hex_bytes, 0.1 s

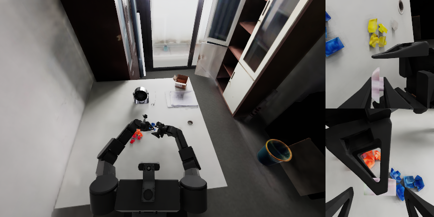R -64 1059 623, -84 44 30, 34 1 94, 73. L -79 1049 629, 79 60 6, 60 -77 -22, 15. Camera 1158, 1 77 63, 100 -1 0

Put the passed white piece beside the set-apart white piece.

7FB80281380080080040A800800800800800800E4E
